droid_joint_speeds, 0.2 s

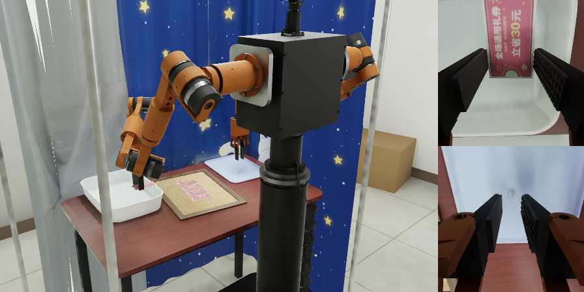R joints 144 -79 -114 -62 28 110 28, 518 -282 88, 0 -1 -100, -20 -98 0, 19. L joints -121 -87 130 -87 -23 108 55, 518 258 105, 1 -1 -100, -99 13 -1, 46. Camera -815 964 804, 72 -60 -34, -64 -77 0

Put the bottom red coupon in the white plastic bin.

[0.00, 0.00, 0.00, 0.00, 0.00, 0.00, 0.00, 0.72, -0.08, 0.11, -0.11, 0.60, -0.03, -0.48, 0.30, 0.41]
